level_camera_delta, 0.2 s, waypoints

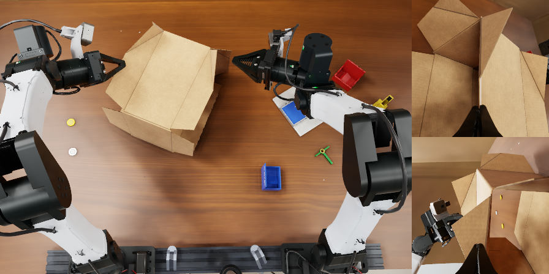R 78 737 424, -92 17 34, 16 98 -7, 0. L -200 725 407, 76 47 44, 61 -75 -25, 3. Camera 908, 0 95 30, 100 0 0

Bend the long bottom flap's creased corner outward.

R497499501500501500500 L499512497496499503497
